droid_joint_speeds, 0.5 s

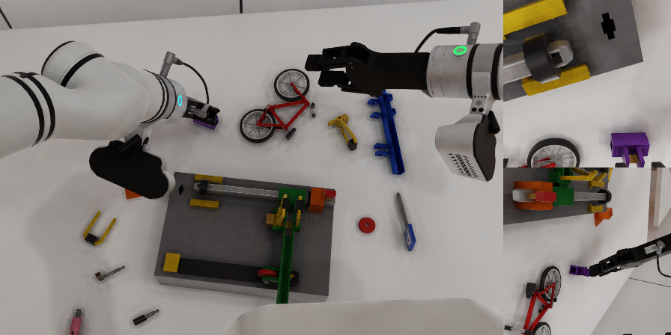R joints 32 91 -105 -56 113 52 177, 477 -94 184, 42 77 -48, 5 51 86, 32. L joints -76 -97 -8 -44 -96 24 -17, 517 68 54, 43 -25 -87, 50 86 0, 25. Camera 87 33 753, 42 -4 -91, -10 -100 0

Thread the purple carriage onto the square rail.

[0.00, 0.00, 0.00, 0.00, 0.00, 0.00, 0.00, 0.47, 0.05, -0.18, -0.15, 0.32, -0.14, 0.06, 0.35, 0.59]
